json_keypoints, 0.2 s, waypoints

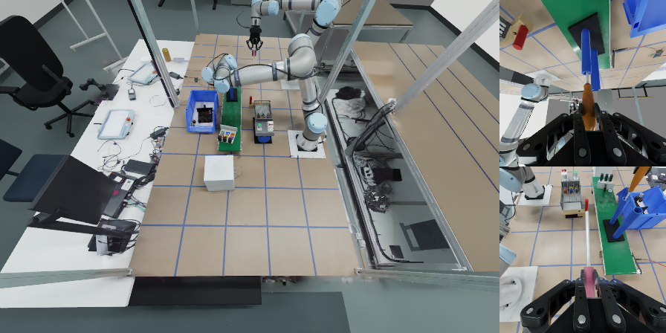R 396 -302 272, 1 46 -89, 100 -3 0, 20. L 570 -8 308, -31 -84 -44, 94 -34 0, 27. Camera 461 1142 1032, -4 -49 -87, -100 0 5
{"right": {"points": [394.5, -358.2, 378.6, 376.2, -301.8, 272.4, 416.4, -303.1, 272.4]}, "left": {"points": [606.8, 93.6, 361.0, 592.3, -15.7, 307.9, 547.6, 0.5, 308.1]}}

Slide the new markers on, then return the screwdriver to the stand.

{"right": {"points": [394.5, -358.4, 378.6, 386.1, -302.2, 272.4, 406.3, -302.8, 272.4]}, "left": {"points": [607.1, 93.6, 348.8, 579.4, -10.9, 295.9, 560.6, -4.1, 296.1]}}
